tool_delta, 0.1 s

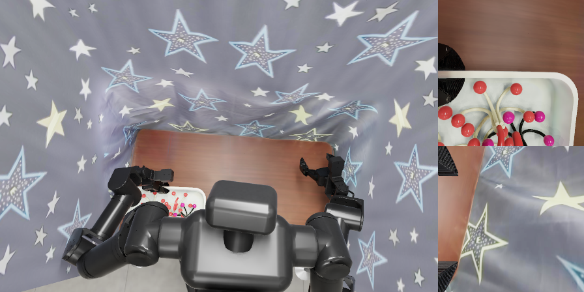R 416 1195 344, -14 58 80, 99 0 17, 105. L -238 1332 223, 34 94 -10, -1 -10 -99, 6. Camera 1396, 1 95 31, 100 -1 0

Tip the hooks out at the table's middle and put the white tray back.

L510502473500500501494
